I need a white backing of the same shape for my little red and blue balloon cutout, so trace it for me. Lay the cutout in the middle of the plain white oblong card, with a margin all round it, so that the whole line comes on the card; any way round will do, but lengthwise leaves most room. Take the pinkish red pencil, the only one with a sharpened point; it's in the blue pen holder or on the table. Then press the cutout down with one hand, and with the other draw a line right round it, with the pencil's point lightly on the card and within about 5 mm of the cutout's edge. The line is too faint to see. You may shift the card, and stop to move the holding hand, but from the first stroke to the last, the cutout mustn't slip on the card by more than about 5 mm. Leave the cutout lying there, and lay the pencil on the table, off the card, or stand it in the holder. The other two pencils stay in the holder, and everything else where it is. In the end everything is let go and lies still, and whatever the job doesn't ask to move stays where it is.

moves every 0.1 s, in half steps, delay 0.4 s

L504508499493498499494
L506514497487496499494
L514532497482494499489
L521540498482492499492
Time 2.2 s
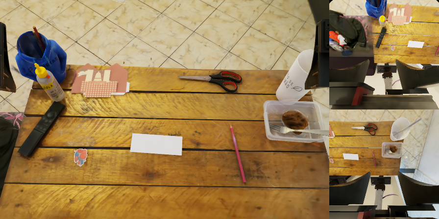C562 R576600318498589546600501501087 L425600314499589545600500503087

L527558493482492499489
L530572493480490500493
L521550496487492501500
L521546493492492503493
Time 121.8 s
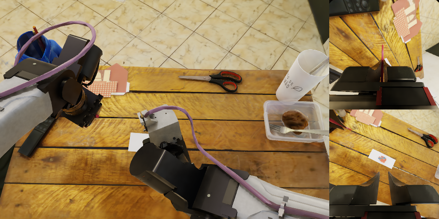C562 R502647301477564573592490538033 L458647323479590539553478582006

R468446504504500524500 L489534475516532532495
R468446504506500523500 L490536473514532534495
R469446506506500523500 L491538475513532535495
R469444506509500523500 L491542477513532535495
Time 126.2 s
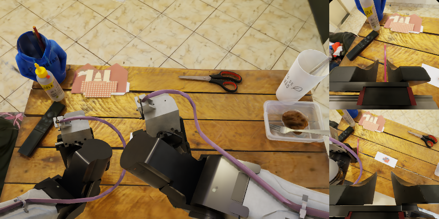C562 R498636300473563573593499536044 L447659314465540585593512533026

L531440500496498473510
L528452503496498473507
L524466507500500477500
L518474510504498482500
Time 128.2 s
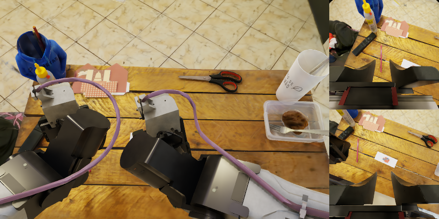C562 R498636300473563573593499536044 L453642312471555579594501534044

hold
hold
hold
hold
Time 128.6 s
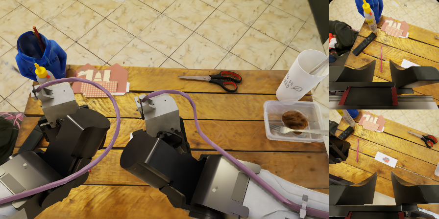C562 R498636300473563573593499536044 L453642312471555579594501534044

hold
hold
hold
hold
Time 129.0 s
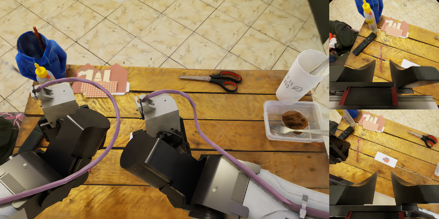C562 R498636300473563573593499536044 L453642312471555579594501534044

done
